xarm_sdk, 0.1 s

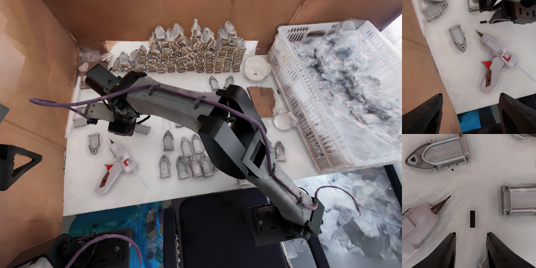R 340 202 50, 6 47 -88, 99 -13 -1, 26. L 197 300 243, 40 -10 -91, -25 -97 0, 50. Camera 72 -1 548, 40 -12 -91, -15 -99 6
right.set_servo_cartesian([339.6, 201.8, 49.7, -179.5, -28.5, 82.1])
right.set_gripper_position(247)
left.set_servo_cartesian([197.3, 299.7, 242.8, -179.9, -24.6, -14.4])
left.set_gripper_position(476)

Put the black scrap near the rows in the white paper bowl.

right.set_servo_cartesian([340.9, 215.7, 26.4, -179.6, -28.6, 81.9])
right.set_gripper_position(253)
left.set_servo_cartesian([197.5, 299.6, 242.8, -179.9, -24.6, -14.4])
